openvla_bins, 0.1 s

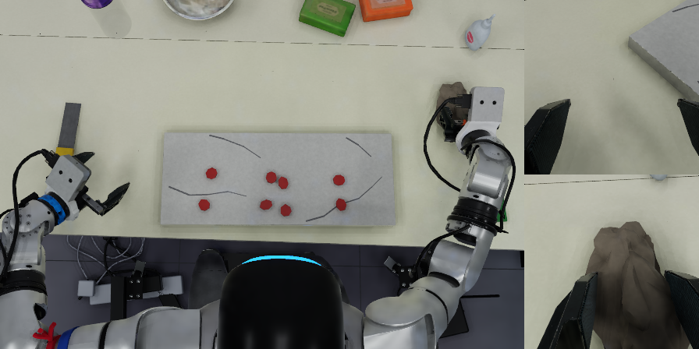R 363 -119 929, 3 -62 78, 100 4 -1, 51. L -268 -5 871, 52 -51 68, 77 62 -13, 80. Camera 921, 0 -20 -98

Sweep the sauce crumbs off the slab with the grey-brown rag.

118 133 125 128 126 120 32 128 128 128 128 128 128 255
